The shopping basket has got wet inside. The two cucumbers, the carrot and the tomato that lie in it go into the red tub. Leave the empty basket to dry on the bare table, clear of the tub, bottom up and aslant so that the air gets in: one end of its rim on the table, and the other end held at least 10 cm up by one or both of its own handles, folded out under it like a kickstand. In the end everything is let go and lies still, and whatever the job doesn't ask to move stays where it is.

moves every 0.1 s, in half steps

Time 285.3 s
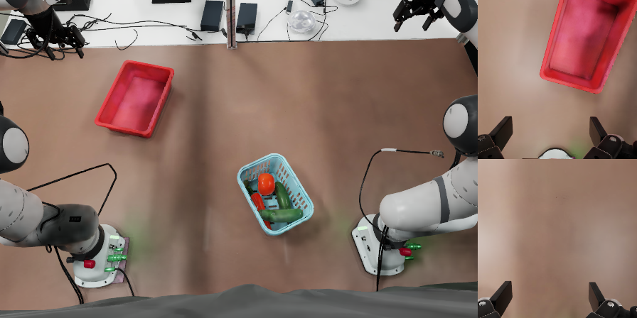C566 R637682445502600496600498507089e634630329 L362692421503599487600498508088e369629310

L534508480500498500500
L570516459502496501500
L606526436503494502500
L612528428504490501500
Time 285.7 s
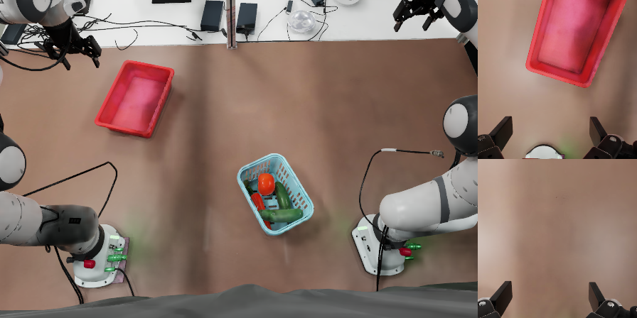C566 R637682445502600496600498507089e634630329 L378696412502599488599499511088e372627301

L614532430503490500500
L614532432504492501500
L617532432503492502500
L616530429504490501500
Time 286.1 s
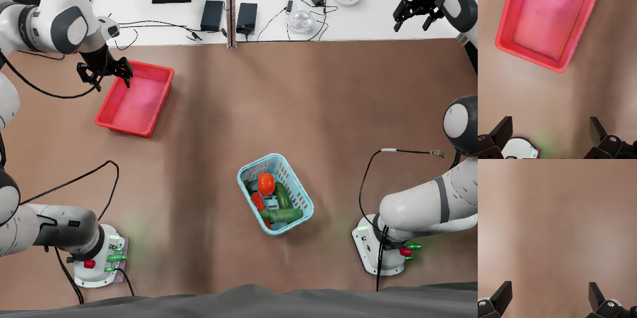C566 R637682445502600496600498507089e634630329 L403702397502599490598500517088e374627288

L614530430503490500500
L612530431503492500500
L614530432502492501500
L616530434504492501500
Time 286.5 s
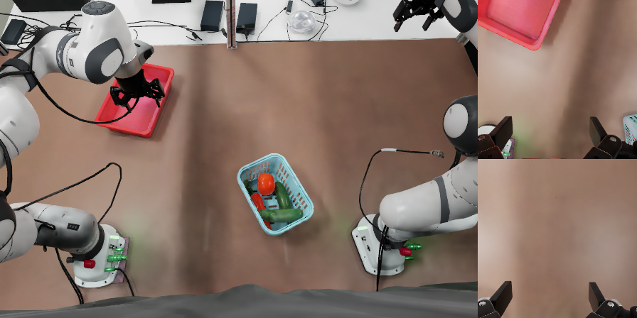C566 R637682445502600496600498507089e634630329 L427708382502600492597500523088e376627280

L617530432504492501500
L615530431503490500500
L614528432502490501500
L615528435502492501500
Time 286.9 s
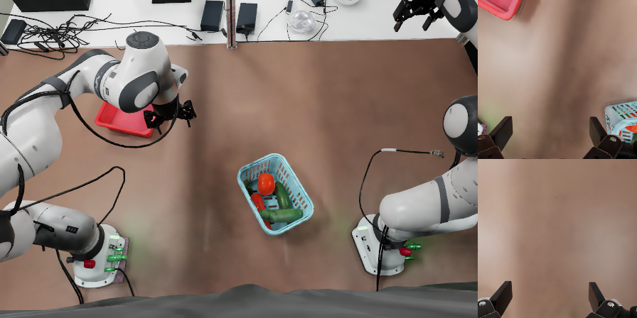C566 R637682445502600496600498507089e634630329 L452714367502600494596500529088e378628278

L617530435502492501500
L618530433503490500500
L617528435503490500500
L617528435503492502500
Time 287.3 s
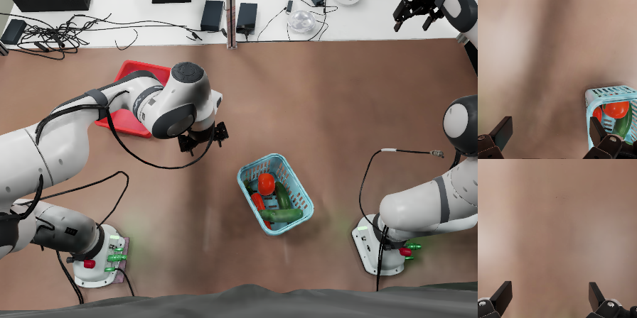C566 R637682445502600496600498507089e634630329 L477720352502600496594500535088e383628284

L616528436503492502500
L618530438502492501500
L616530436502492501500
L619528436503492502500
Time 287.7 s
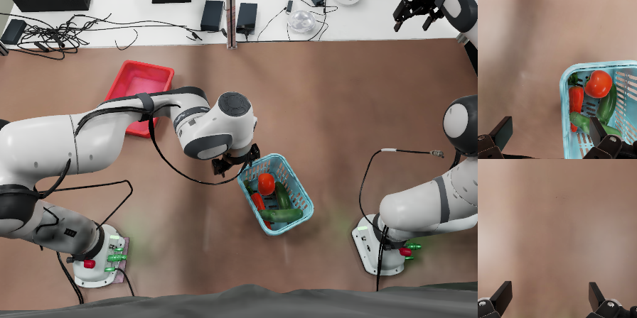C566 R637682445502600496600498507089e634630329 L501727337501600497591500541088e392630300

L621526437503490502500
L621528437503490502500
L611526440503492502500
L606522444503492502500
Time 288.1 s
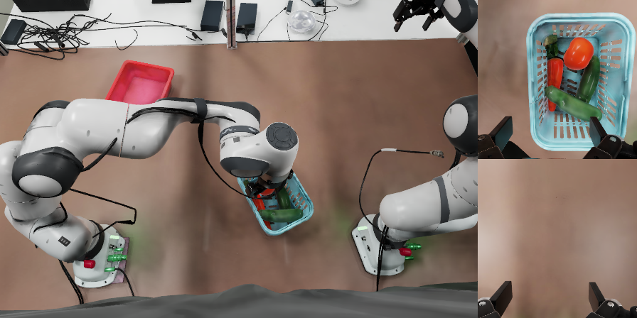C566 R637682445502600496600498507089e634630329 L526733323500600498589500546088e407640318

L576512461503494502500
L551508478
L521502495
L506498502
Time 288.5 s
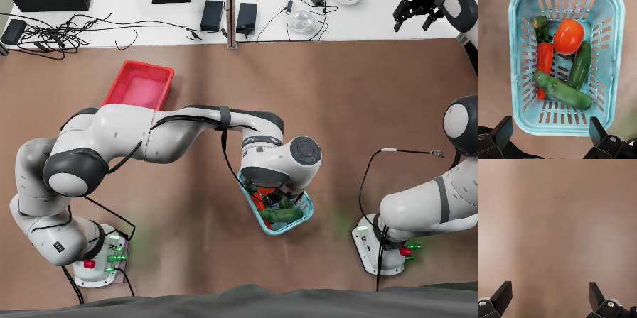C566 R637682445502600496600498507089e634630329 L535735318500600499588501548088e417647319

hold
hold
hold
hold
L499512502499528494475
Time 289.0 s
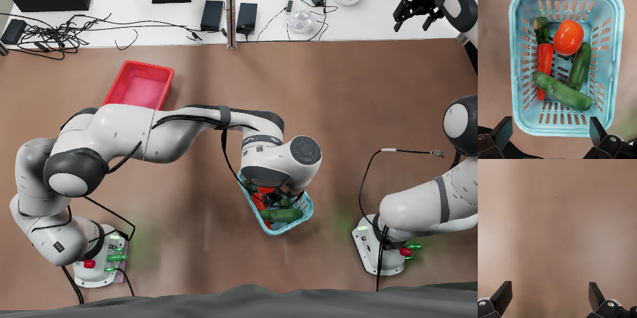C566 R637682445502600496600498507089e634630329 L535735318500600499590500544087e416647320

L500524503498558489475
L501536506496572485477
L500536507496580485486
L502534504495584484495
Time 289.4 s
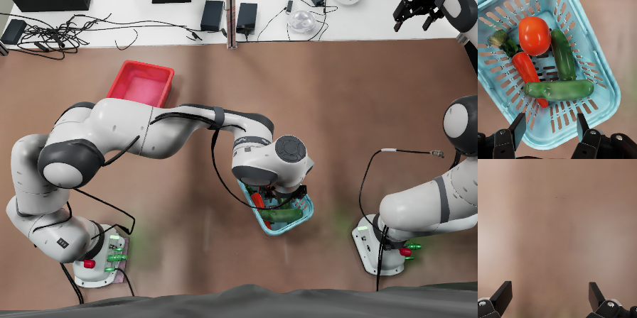C566 R637682445502600496600498507089e634630329 L535741319508600495599491489062e413647324

L502534504493584485500
L502536507493582485500
L504534505495582484500
L503534502495582484500
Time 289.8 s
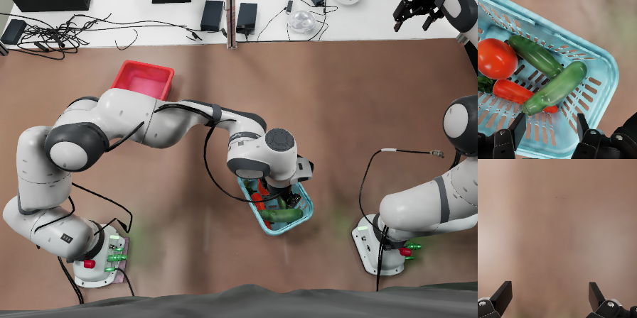C566 R637682445502600496600498507089e634630329 L535749321513598484571480433062e411652334

L503534502496582485500
L505534504495582486500
L502532504495584486500
L504554498495564489500
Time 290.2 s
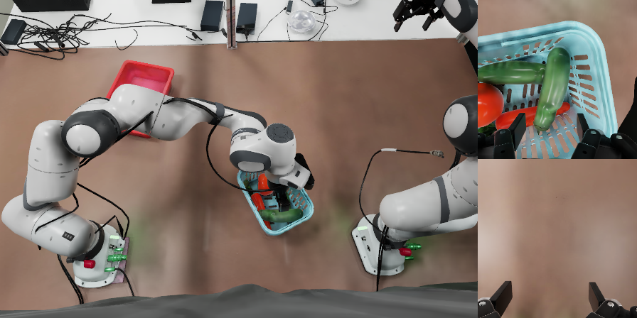C566 R637682445502600496600498507089e634630329 L536757321510596474518473405062e413662343

L506580492496544492500
L510600480498522496500
L515598479
L511572485
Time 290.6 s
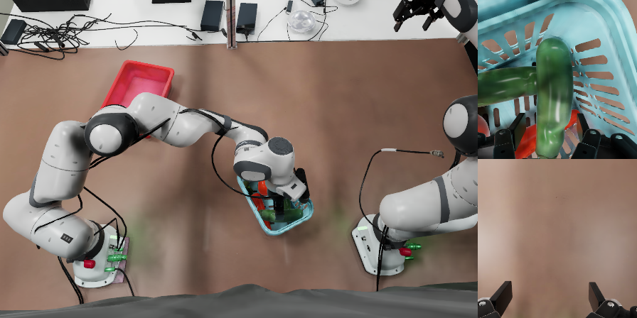C566 R637682445502600496600498507089e634630329 L537777318508595471503471404062e418672346

L508550489
L505536496
L506536495
L506522495
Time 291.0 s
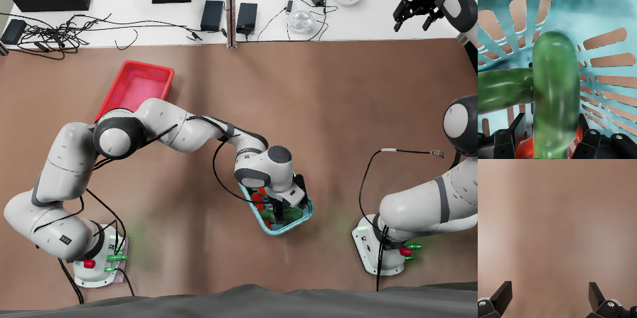C566 R637682445502600496600498507089e634630329 L537785316508596472503471404062e421676346

L506506499
L502496504
hold
hold
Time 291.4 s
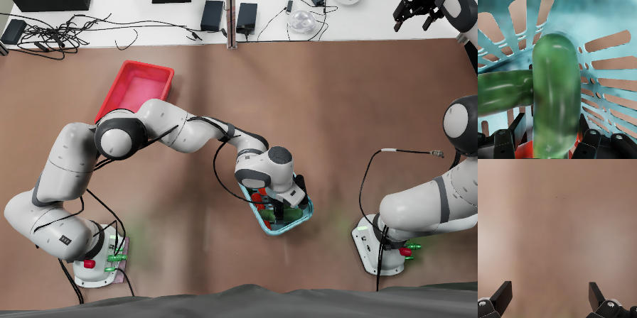C566 R637682445502600496600498507089e634630329 L538785316508596472504472404062e421676346

hold
hold
hold
L501500498500500500460
L501498498500500500460
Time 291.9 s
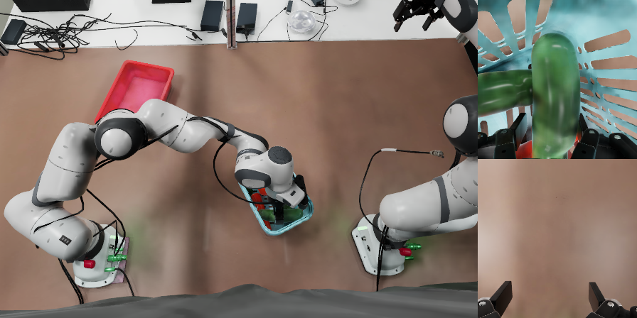C566 R637682445502600496600498507089e634630329 L538785316508596472504471404056e421676346

L500498500500500500460
L499498502500500500460
L497462510500500500460
L495424516500500500460
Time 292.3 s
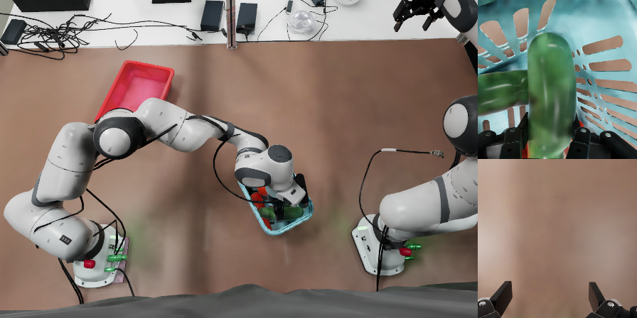C566 R637682445502600496600498507089e634630329 L538781317509595472504471404048e420674346

L489384525502500501460
L485374524
L486382519
L487390521
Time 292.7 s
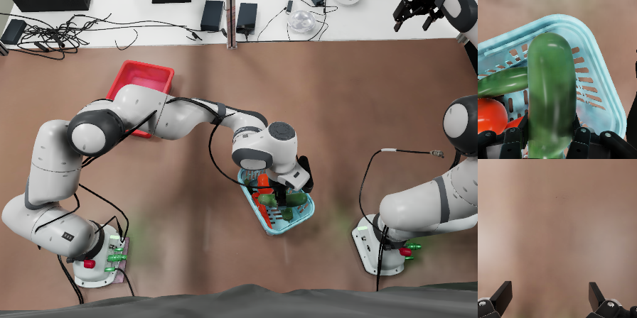C566 R637682445502600496600498507089e634630329 L536755323509596473504472404048e413663344

L492420514
L494446508
L497480498
L498496499
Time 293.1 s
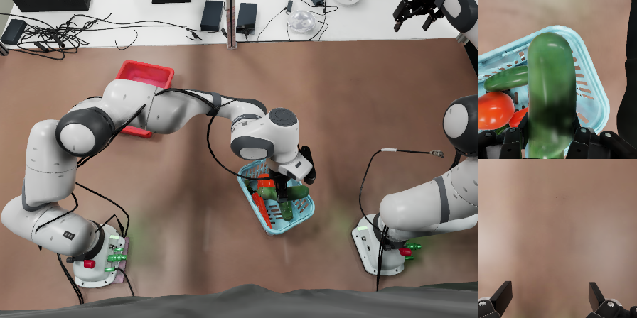C566 R637682445502600496600498507089e634630329 L535746325509596472504472404048e411659342

hold
hold
hold
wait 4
L467502521502494501490
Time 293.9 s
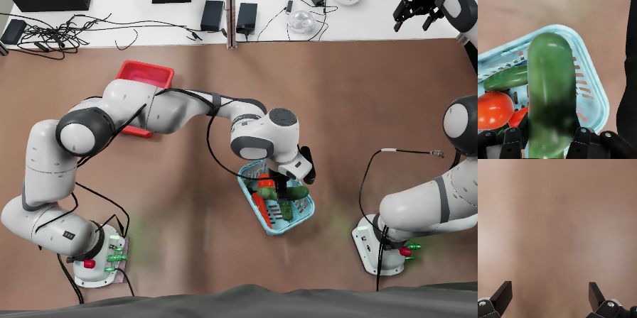C566 R637682445502600496600498507089e634630329 L535746325508596472505472404048e409658342

L434506543504486505490
L396508568507478508490
L386510570510474507490
L385512569510474507490
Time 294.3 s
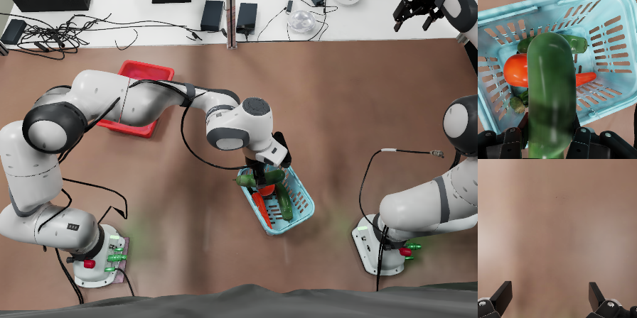C566 R637682445502600496600498507089e634630329 L514748339506598479522478405048e395648340

L388510569508474509490
L388510572507476508490
L388510572510476507490
L386512570510476507490
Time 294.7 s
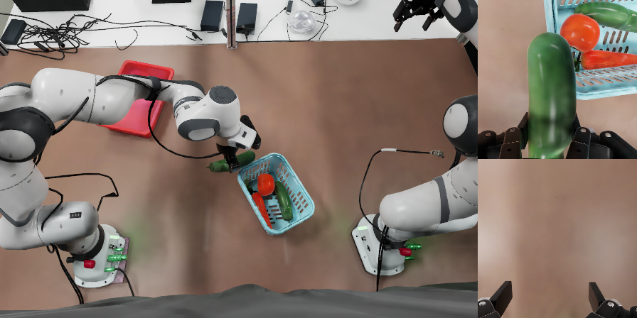C566 R637682445502600496600498507089e634630329 L490751355503599486541486410048e382638331

L388510569508476509490
L389508570508476509490
L388510572508474509490
L389512570510474507490
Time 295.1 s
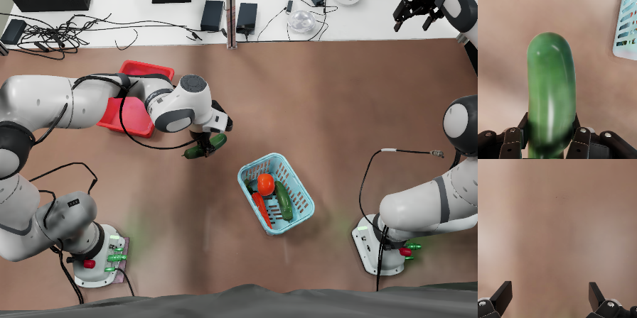C566 R637682445502600496600498507089e634630329 L465753371498600492559495419047e375632320

L391512571510476507490
L390510573508476509490
L390510573508476509490
L391510574510476510490
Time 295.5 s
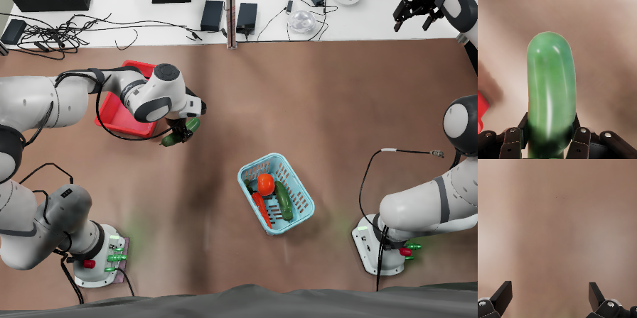C566 R637682445502600496600498507089e634630329 L441755387492600497573504432047e371630315

L390512573510476510490
L391512574510476510490
L390512576510476510490
L390512576510476510490
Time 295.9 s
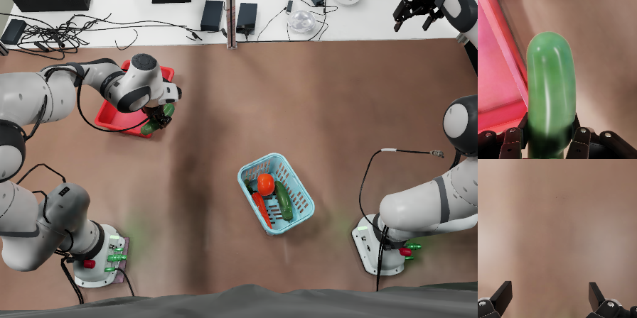C566 R637682445502600496600498507089e634630329 L416758403485599502584514448047e370630315

L392510577510476510490
L392512577508476509490
L392516577508476509490
L390514578508476509490
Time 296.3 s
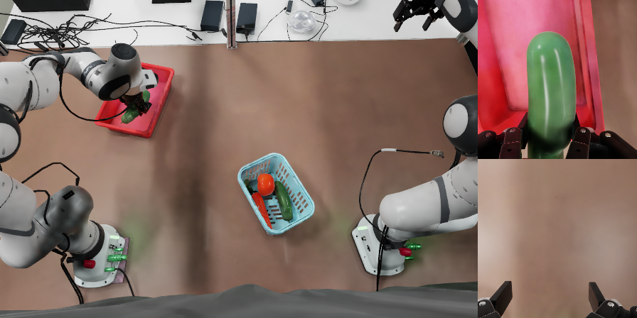C566 R637682445502600496600498507089e634630329 L392760418478598504591522466047e362634323

L392510577510476510490
L397524573507478510490
L403542568507478510490
L444582546505486506490
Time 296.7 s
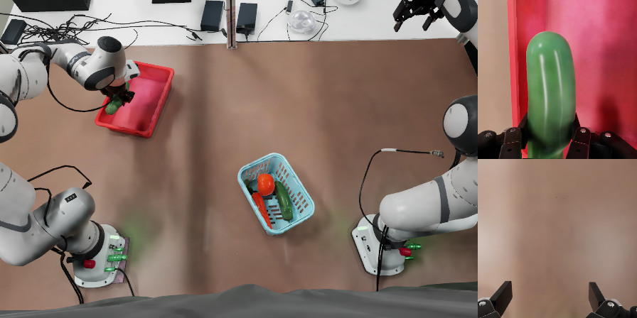C566 R637682445502600496600498507089e634630329 L371767432471596505594529482047e354641333

L474606525503496502490
L502604507
L500582507
L497552508
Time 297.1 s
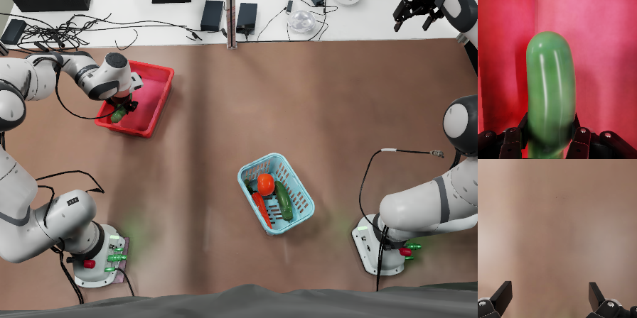C566 R637682445502600496600498507089e634630329 L369787433471596505594530483047e349650344

L501542506
L502522504
L501506506
L500496503
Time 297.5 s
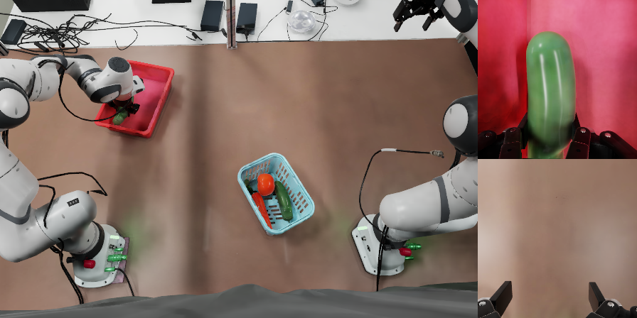C566 R637682445502600496600498507089e634630329 L369791434471595505594530484047e349653346

hold
hold
hold
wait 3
L502500501500500500514
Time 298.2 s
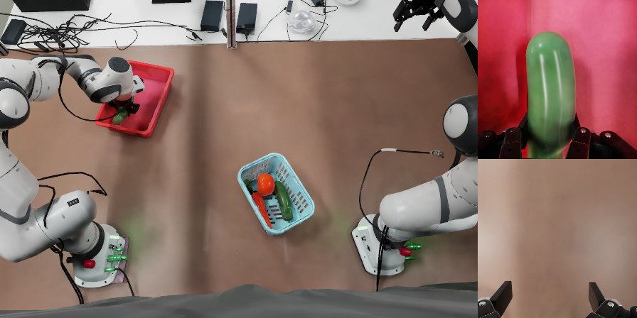C566 R637682445502600496600498507089e634630329 L369790434471595506594530483047e349652346

L500500500500500500513
L500498500500498500513
L500498500500498500508
L503458500
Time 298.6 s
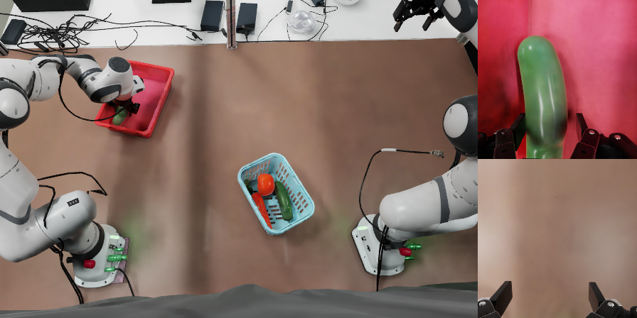C566 R637682445502600496600498507089e634630329 L370789434471595506594530484060e350651345

L506420499
L500374497
L498364493
L526380475498512499500
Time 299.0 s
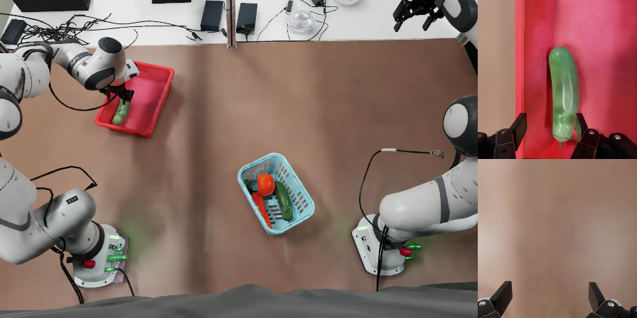C566 R637682445502600496600498507089e634630329 L370765434470595507594531483060e356640333

L556396457498526499500
L594444430500536500500
L606476424503544500500
L614502420502546497500
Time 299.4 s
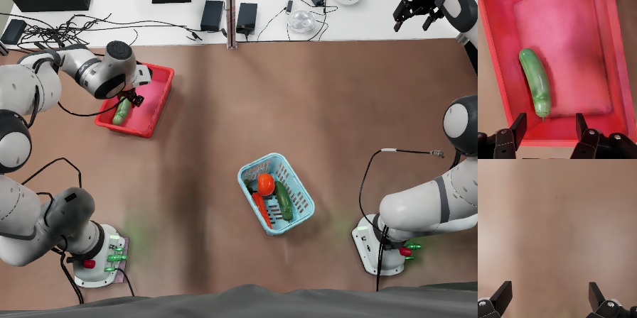C566 R637682445502600496600498507089e634630329 L390754421473595516584531456060e373630314

L610498422502544497500
L610488424501544498500
L615490421501546498500
L613494424502546497500
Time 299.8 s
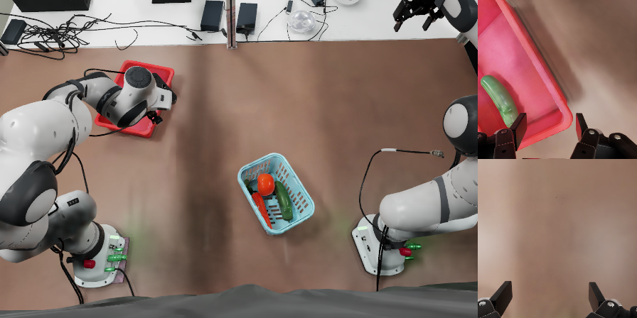C566 R637682445502600496600498507089e634630329 L415752405481595525564531430060e389629294

L610496427502546497500
L610494427502546497500
L612492426502544497500
L610492424501544498500
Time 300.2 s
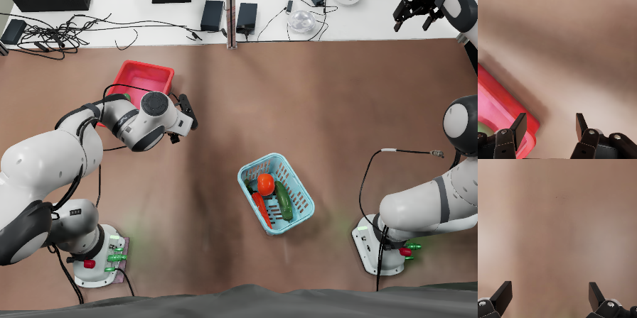C566 R637682445502600496600498507089e634630329 L439751389492595532536532412060e391629282

L612494426501546498500
L613492427502546497500
L613494427502546497500
L614496425501546498500
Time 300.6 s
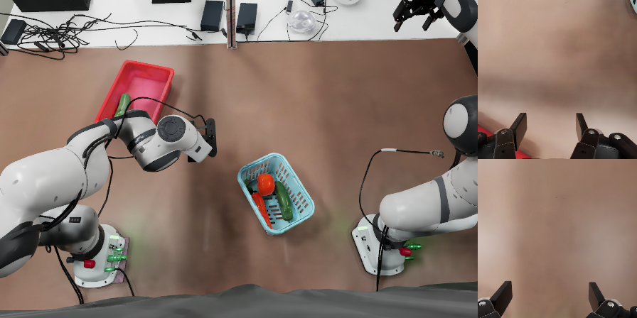C566 R637682445502600496600498507089e634630329 L464750373505594534503534406060e389629278

L616494426500544500500
L615494428501544498500
L615494428501546498500
L613496427501546498500
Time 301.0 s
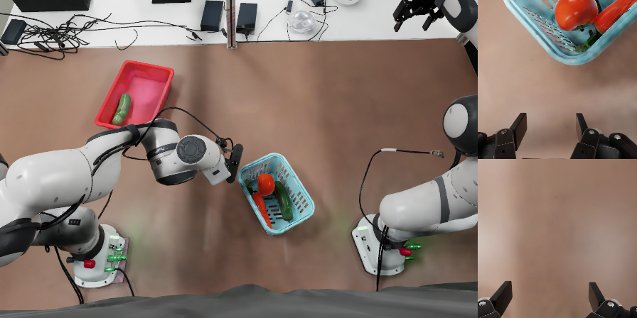C566 R637682445502600496600498507089e634630329 L488749356516593532470536411060e389629286

L616494429500546500500
L607494435498542499500
L569496464498524499500
L570496462501526498500
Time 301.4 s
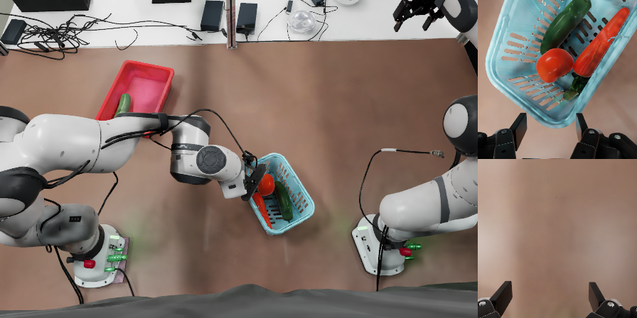C566 R637682445502600496600498507089e634630329 L508748345525593526447536423060e390631308

L596494437506540499500
L623492414503546500500
L612494438502542501500
L605496445500540500500
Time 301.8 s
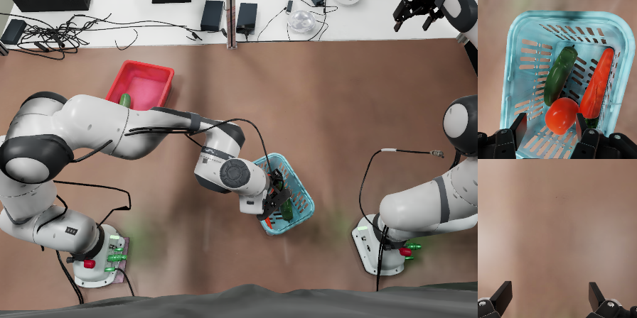C566 R637682445502600496600498507089e634630329 L531746329533593518425537445060e399639324

L575498456502528501500
L552498469502518501500
L520498493503508500500
L507502500
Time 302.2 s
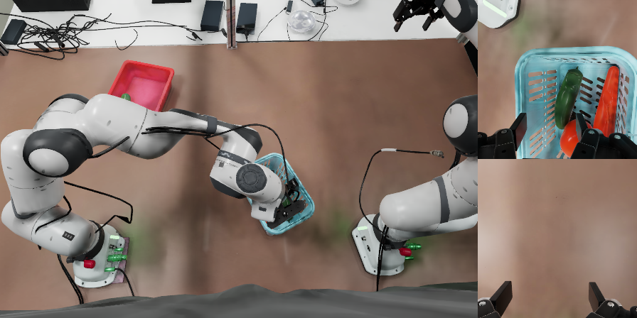C566 R637682445502600496600498507089e634630329 L540746323535593515419538454060e406645328

L498502503
hold
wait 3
L500504500488472496491
L500508500479446492491
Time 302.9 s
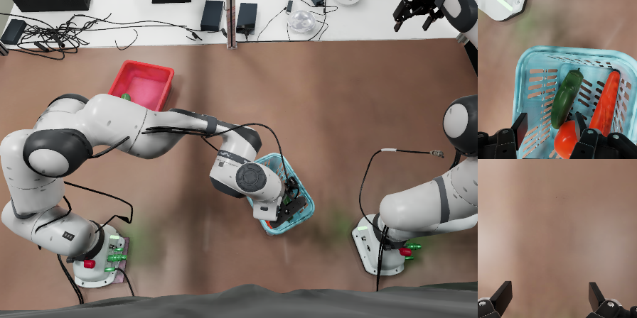C566 R637682445502600496600498507089e634630329 L539746324535593514428536440055e406644328

L503512500477434488493
L502514497475426487500
L501514498474422488500
L502514501472422487500
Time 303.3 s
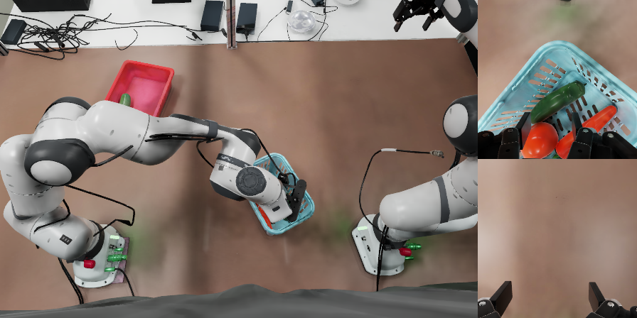C566 R637682445502600496600498507089e634630329 L539749324535592515477525406051e408643323

L503512500472424487500
L503512500472424487500
L501512498474424488500
L503512500475424487500
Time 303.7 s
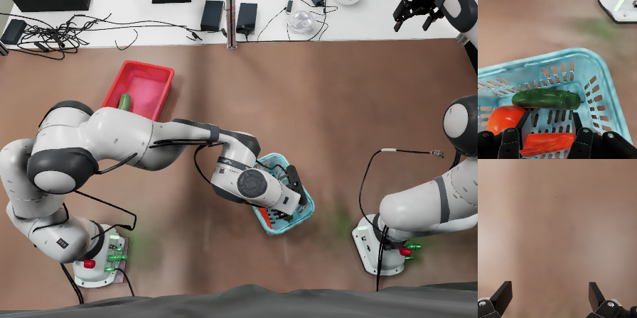C566 R637682445502600496600498507089e634630329 L539752324534592516535503407051e410642319

L503512500473422485500
L502514501472424487500
L500514500474424488500
L503512500474424488500
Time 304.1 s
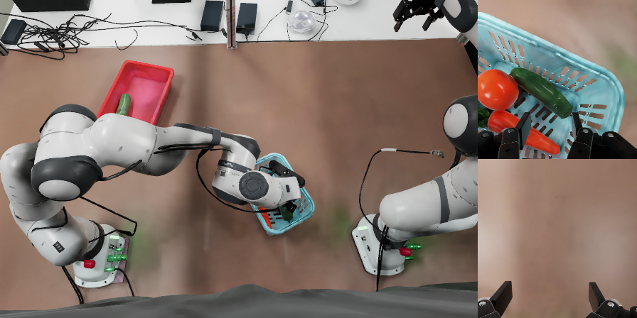C566 R637682445502600496600498507089e634630329 L539755324533593517581481444051e412643316

L504510498472424487500
L503512500472422487500
L505528504474428488500
L509540502477434488500
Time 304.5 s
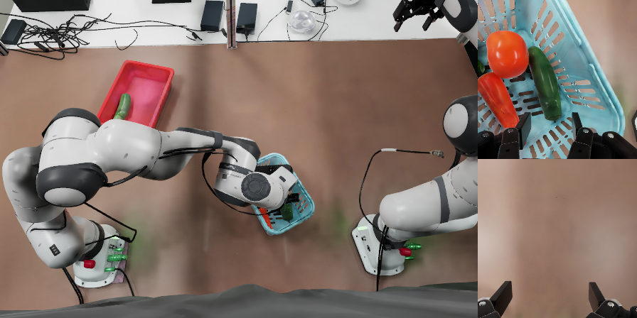C566 R637682445502600496600498507089e634630329 L539759323532593517594467502051e415644314

L520574507488464493500
L526598512498492499500
L532606511
L529596514
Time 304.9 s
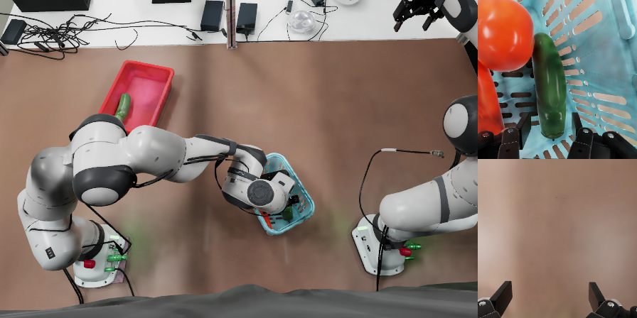C566 R637682445502600496600498507089e634630329 L543779325532593516593466512051e425654317

L522566514
L518548509
L514536505
L512534507
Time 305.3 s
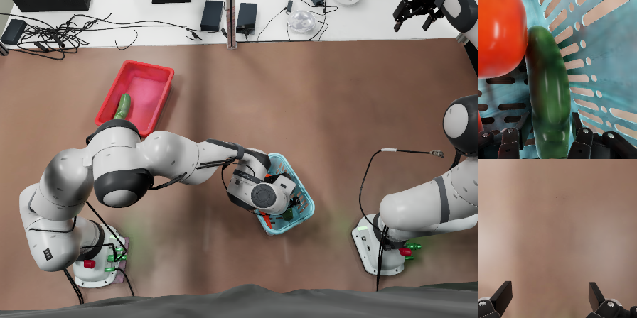C566 R637682445502600496600498507089e634630329 L546789327532593517593466512051e431661318

L508522503
L506506502
L503496500
hold
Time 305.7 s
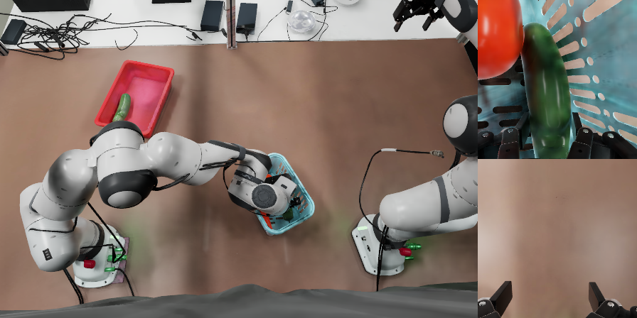C566 R637682445502600496600498507089e634630329 L547791327532593516593465512051e432663319

hold
hold
L500502500500500500460
L500500500500500500460
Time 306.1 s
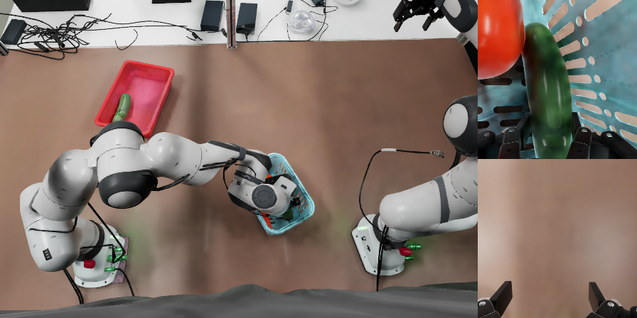C566 R637682445502600496600498507089e634630329 L547791327532593517593466512047e432663318

L500500500500500500460
L500500500500500500460
L492466497500500500460
L485434494500500500460
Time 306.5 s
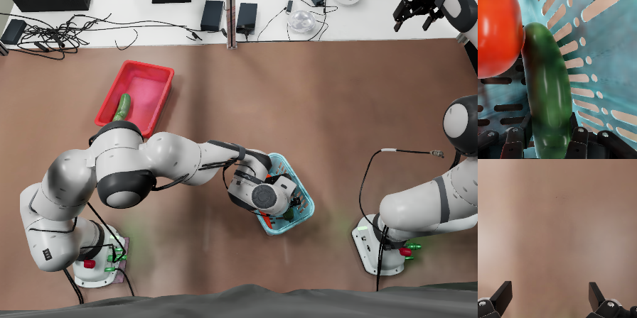C566 R637682445502600496600498507089e634630329 L547787327533593517593465512044e431660318

L474398488
L468390486
L467392484
L468394486
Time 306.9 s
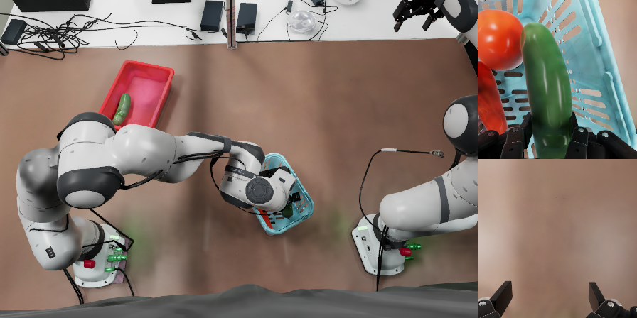C566 R637682445502600496600498507089e634630329 L542764324533593517593465512044e419647314

L471400486
L472406484
L478434489
L485458494
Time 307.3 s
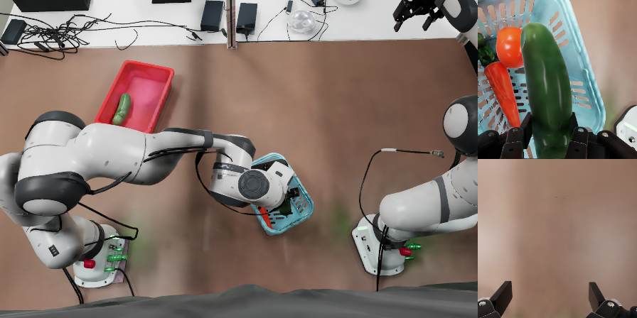C566 R637682445502600496600498507089e634630329 L537747322533593518593465512044e409638309

L492488497
L497498498
hold
hold
hold
